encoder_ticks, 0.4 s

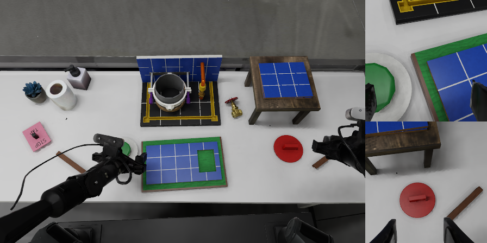R joints -31 47 -54 15 67 -23, 203 -358 282, 59 -10 -80, -16 -99 0, 37. L joints -35 75 -20 -44 -4 26, 246 159 95, 58 -30 -76, -29 -95 14, 82. Camera 3 5 849, 42 -1 -91, -2 -100 0
1691,2581,1430,2214,2805,1791,37,1649,2905,1822,1545,2006,2342,82

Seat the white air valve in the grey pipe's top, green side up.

1691,2581,1430,2214,2805,1791,37,1659,2896,1878,1390,1933,2499,82
